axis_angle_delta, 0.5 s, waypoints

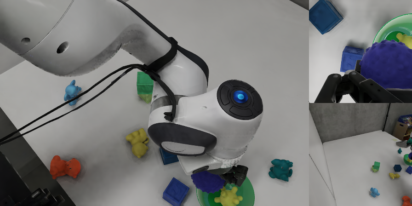R 536 -180 147, 1 -2 -100, 36 -93 2, 80. Camera 283 -246 831, 38 38 -84, 71 -70 0

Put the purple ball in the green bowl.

position: 0.7 -2.7 -2.5; rotation: 0.12 0.10 0.99 8.7; gripper: 4.0
